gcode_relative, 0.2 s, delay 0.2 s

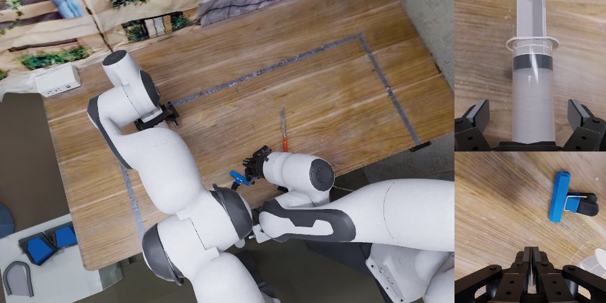R 446 96 116, 38 32 -87, -65 76 0, 2. L 665 317 60, -38 -8 -92, -19 98 0, 75. Camera 323 212 1027, 20 -7 -98, -36 -93 0

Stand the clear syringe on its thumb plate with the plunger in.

T1 G91 G1 X0.0 Y0.0 Z0.0 A0.0 B0.0 C0.0 S1.7
T2 G91 G1 X-4.5 Y-0.8 Z-10.8 A0.1 B0.0 C0.2 S70.7
